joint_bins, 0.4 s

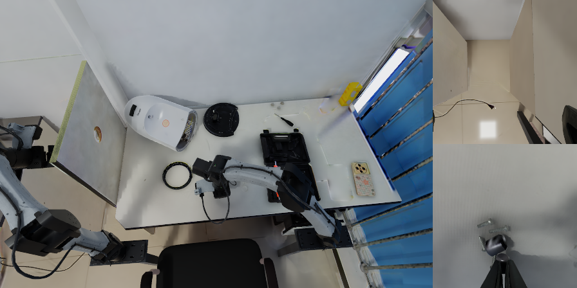R joints 62 132 110 -68 0 -35, 208 -8 28, 0 -2 -100, 99 12 -1, 6. L joints 42 90 110 -89 19 37, 273 568 300, 47 -1 -88, 0 -100 1, 98. Camera -102 15 956, 51 -2 -86, -6 -100 -1

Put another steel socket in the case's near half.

128 129 129 127 128 128 8 128 128 128 128 128 128 255
